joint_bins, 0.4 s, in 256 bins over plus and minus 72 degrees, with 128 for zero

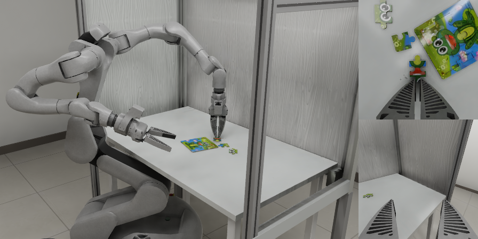R joints -143 5 9 -167 4 -23 6, 361 -270 187, 94 -2 -34, -2 -100 1, 119. L joints -38 34 141 -83 -46 26 -48, 547 252 17, 0 0 -100, -100 1 0, 11. Camera 548 -1704 814, -10 93 -34, 99 11 0

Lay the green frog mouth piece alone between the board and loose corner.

128 128 128 128 128 128 128 253 125 129 127 123 124 135 130 46
